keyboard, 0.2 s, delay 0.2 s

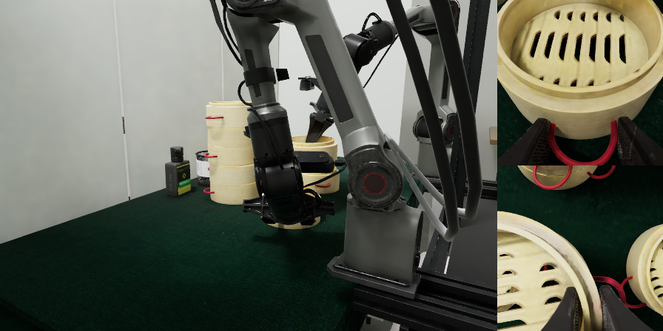R 153 131 873, -37 92 16, 33 -3 94, 14. L 81 257 682, 13 56 82, 99 -1 -15, 43. Camera 289, 0 22 98, 100 0 0

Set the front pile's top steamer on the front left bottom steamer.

R> a7 f5 s22 i2 q3 x14 L> x43
